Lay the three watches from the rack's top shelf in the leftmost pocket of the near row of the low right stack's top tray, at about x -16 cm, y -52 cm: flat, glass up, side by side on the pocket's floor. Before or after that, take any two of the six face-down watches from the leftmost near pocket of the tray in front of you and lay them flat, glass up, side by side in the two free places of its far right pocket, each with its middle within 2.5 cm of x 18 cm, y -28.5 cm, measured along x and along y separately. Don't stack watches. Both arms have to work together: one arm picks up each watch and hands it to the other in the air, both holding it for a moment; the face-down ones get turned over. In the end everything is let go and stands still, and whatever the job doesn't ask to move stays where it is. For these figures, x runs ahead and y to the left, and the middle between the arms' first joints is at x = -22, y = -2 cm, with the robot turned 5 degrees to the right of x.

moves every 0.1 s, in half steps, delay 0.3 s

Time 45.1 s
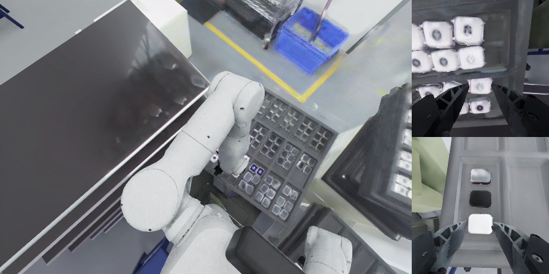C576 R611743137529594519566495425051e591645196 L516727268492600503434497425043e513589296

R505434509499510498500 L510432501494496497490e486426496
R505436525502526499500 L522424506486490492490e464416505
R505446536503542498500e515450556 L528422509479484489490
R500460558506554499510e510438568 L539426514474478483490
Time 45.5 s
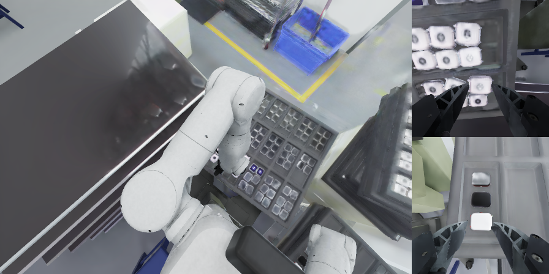C576 R610738138529594518564495424051e593642198 L516721267492600500434495425042e511583297

R492470570508560502510 L542430512468476482490
R489470583511562507506 L541432515468476482490
R487466589512560509500 L542432517469476483490
R485460593514556512500 L542432517469476483490
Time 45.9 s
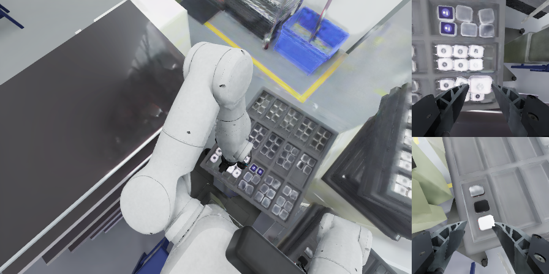C576 R610728145534594509536496407057e596631209 L522706267501598481443485419043e499569300

R480458596515556517500 L544432516468474482490e411500518
R479452598517552520500 L544432516466474483490e415510518
R478450604519550521500 L548430514464474482490
R476446600519548524500 L550430514465476481490
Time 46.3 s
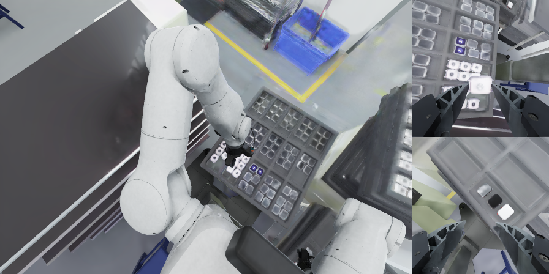C576 R604721162525597501487504401060e598608221 L531690268518588456456468416043e481564303

R472444602520544526500e481382507 L548432514466476483490
R472440602519540528500e478388499 L548432511465476484490
R471440601518538531500 L548432511461476486490
R474438601520538530500 L549436508459482489490
